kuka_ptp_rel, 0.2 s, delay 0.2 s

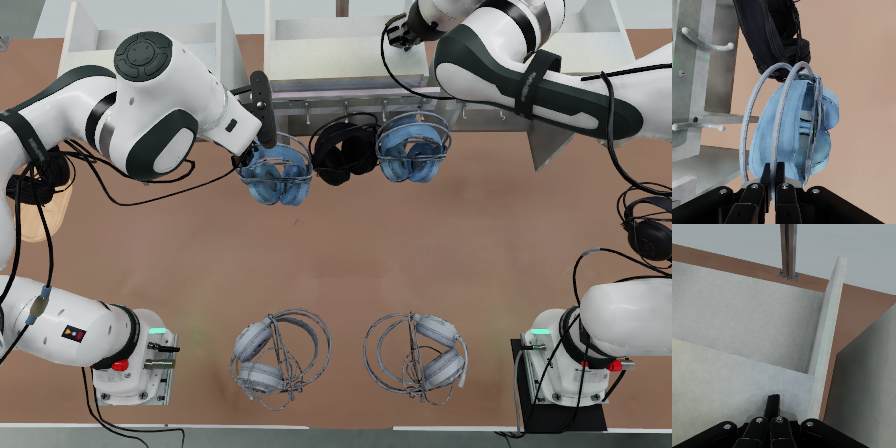R joints -5 -2 45 -108 -9 132 27, 525 -119 429, 42 15 -89, 31 -95 -1, 1. L joints -18 -30 -26 -140 -11 129 46, 342 196 348, 24 -14 -96, -97 -14 -22, 7. Camera -92 16 1048, 36 1 -93, 0 -100 -1

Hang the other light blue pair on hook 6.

R: PTP_REL {A1 0.04, A2 0.03, A3 -0.01, A4 0.05, A5 -0.06, A6 -0.06, A7 0.04}
R: GRIP(0.0)
L: PTP_REL {A1 0.19, A2 -0.05, A3 -0.21, A4 -0.04, A5 -0.18, A6 -0.01, A7 0.08}
L: GRIP(0.0)
